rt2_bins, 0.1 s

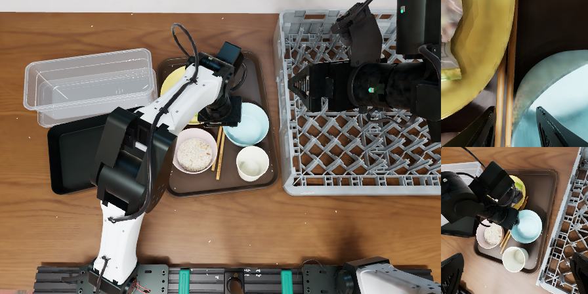R 327 -121 339, 48 47 -74, 33 -88 -35, 91. L 379 22 38, -2 -18 -98, -6 -98 18, 35. Camera 62 33 786, 32 0 -95, 0 -100 0

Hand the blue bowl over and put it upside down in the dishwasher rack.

0 128 128 128 128 128 128 0 128 128 128 128 128 128 255
